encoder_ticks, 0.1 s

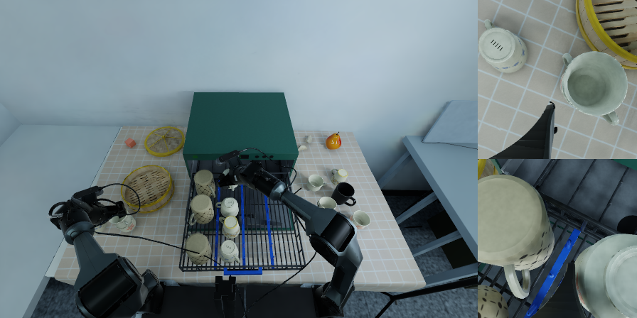R joints 47 108 -95 -11 47 21, 370 41 200, 49 31 -81, 53 -85 -1, 64. L joints 47 70 -51 -17 56 29, 214 460 164, 37 9 -92, 41 -91 8, 86. Camera -97 12 897, 62 0 -78, 2 -100 2
2586,3272,962,1921,2588,2285,64,2588,2847,1473,1860,2691,2381,86

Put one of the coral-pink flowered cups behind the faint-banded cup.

2590,3275,1000,1911,2553,2299,51,2567,2865,1498,1844,2641,2384,94
